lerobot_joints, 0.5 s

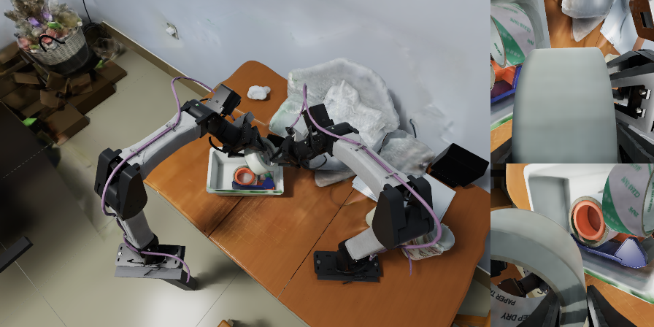R joints 22 88 67 -46 -40 35, 273 -81 185, 3 70 -71, -6 -71 -71, 18. L joints -36 101 90 -51 37 -42, 280 -17 228, -5 -71 -70, -4 -70 71, 56. Camera -165 -4 959, 48 2 -88, 4 -100 0
{"right_j1.pos": 22.5, "right_j2.pos": 87.9, "right_j3.pos": 67.1, "right_j4.pos": -46.5, "right_j5.pos": -39.6, "right_j6.pos": 35.1, "right_grip.pos": 20, "left_j1.pos": -35.7, "left_j2.pos": 101.2, "left_j3.pos": 90.2, "left_j4.pos": -51.4, "left_j5.pos": 37.3, "left_j6.pos": -41.5, "left_grip.pos": 62}

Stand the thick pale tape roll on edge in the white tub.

{"right_j1.pos": 22.5, "right_j2.pos": 87.9, "right_j3.pos": 67.0, "right_j4.pos": -46.5, "right_j5.pos": -39.2, "right_j6.pos": 35.1, "right_grip.pos": 0, "left_j1.pos": -35.7, "left_j2.pos": 101.3, "left_j3.pos": 89.3, "left_j4.pos": -51.0, "left_j5.pos": 36.8, "left_j6.pos": -41.8, "left_grip.pos": 0}
